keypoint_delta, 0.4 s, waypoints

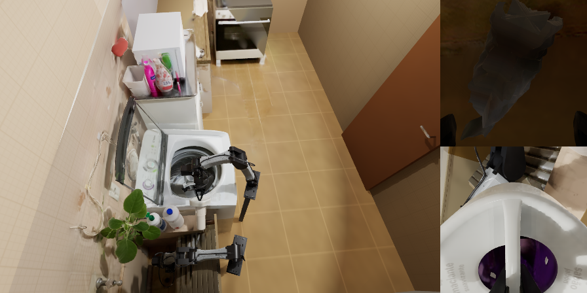R -124 1298 431, 4 53 -85, -36 80 48, 7. L -351 1847 128, 1 100 0, -4 0 100, 88. Camera 1939, 0 85 52, 100 0 0

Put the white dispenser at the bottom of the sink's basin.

R500500500497506504503495497 L491318500478501504441493486
